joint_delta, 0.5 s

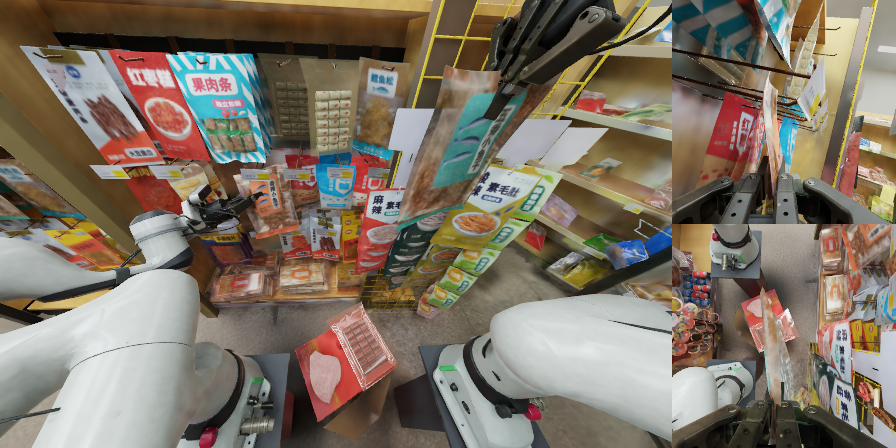R joints 4 -46 9 -110 17 67 -76, 214 -152 1162, -1 17 -99, 100 4 0, 4. L joints -73 -72 109 -137 -37 120 117, 483 291 835, 30 -91 27, -93 -23 27, 10. Camera -61 72 1217, 72 -6 -70, -5 -100 3

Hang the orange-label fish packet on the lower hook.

R500500500500500500500496 L502491498500499502501499
